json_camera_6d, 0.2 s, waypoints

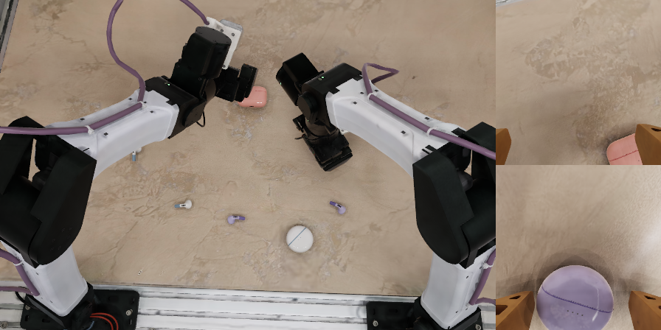R 146 -40 842, 16 25 96, 48 83 -29, 63. L -46 -197 824, 23 -47 85, 94 34 -7, 82. Camera 802, 1 -31 -95
{"right": {"position": [0.146, -0.040, 0.842], "rotation": [0.864, -0.503, -0.013, 0.478, 0.828, -0.293], "gripper": 0.063}, "left": {"position": [-0.046, -0.197, 0.824], "rotation": [0.261, -0.812, -0.523, 0.936, 0.344, -0.068], "gripper": 0.082}}

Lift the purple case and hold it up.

{"right": {"position": [0.145, -0.041, 0.847], "rotation": [0.858, -0.514, 0.001, 0.493, 0.823, -0.281], "gripper": 0.062}, "left": {"position": [-0.046, -0.197, 0.824], "rotation": [0.261, -0.812, -0.523, 0.936, 0.344, -0.068], "gripper": 0.083}}
